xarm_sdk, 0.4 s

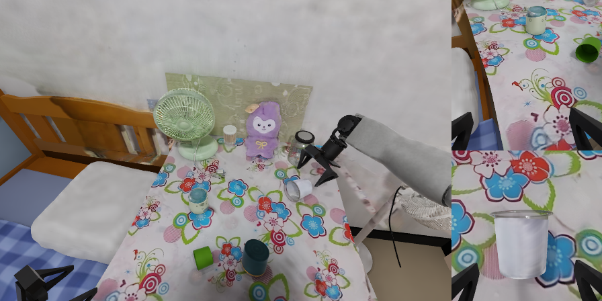R 695 -237 92, -24 51 -82, 90 44 1, 89. L 337 388 124, 76 -49 -42, -54 -84 0, 89. Base. Camera 158 60 683, 75 0 -66, 0 -100 1
right.set_servo_cartesian([694.8, -236.7, 91.7, 179.3, -34.4, 116.3])
right.set_gripper_position(838)
left.set_servo_cartesian([337.3, 387.7, 124.3, 179.8, -64.9, -32.2])
left.set_gripper_position(841)
base.move(0.0, 0.0, 0.0)

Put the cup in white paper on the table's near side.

right.set_servo_cartesian([677.2, -207.3, 38.9, 180.4, -34.6, 116.7])
right.set_gripper_position(831)
left.set_gripper_position(850)
